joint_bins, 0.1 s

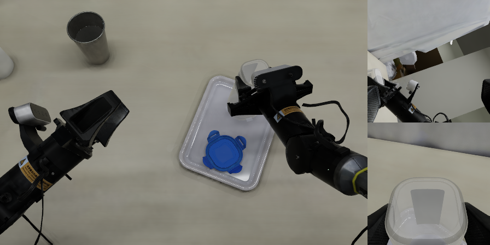R joints 26 89 -34 20 -25 -16, 376 -144 165, 84 28 -47, 31 -95 0, 62. L joints -21 61 -14 32 -58 -99, 240 102 319, 66 -74 13, -27 -7 96, 99. Camera 46 -7 782, 35 1 -94, 3 -100 0

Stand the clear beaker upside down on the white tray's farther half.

128 130 129 126 126 130 131 128 128 128 128 128 128 255
